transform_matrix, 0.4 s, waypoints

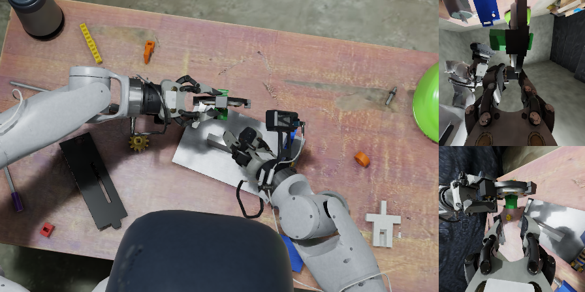R 375 -18 207, 60 64 -48, 19 -70 -69, 42. L 429 28 249, 13 -96 -25, 98 9 17, 26. Camera 181 -15 1303, 15 2 -99, 15 -99 0
right matrix: 0.779 0.186 0.598 0.375 -0.325 -0.696 0.640 -0.018 0.535 -0.693 -0.482 0.207; gripper: 0.042
left matrix: 0.143 0.981 0.133 0.429 0.264 0.091 -0.960 0.028 -0.954 0.172 -0.246 0.249; gripper: 0.026

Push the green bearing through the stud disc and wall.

right matrix: 0.778 0.187 0.600 0.408 -0.328 -0.695 0.640 0.015 0.537 -0.695 -0.479 0.183; gripper: 0.041
left matrix: 0.143 0.981 0.132 0.429 0.266 0.091 -0.960 0.028 -0.953 0.172 -0.248 0.249; gripper: 0.000
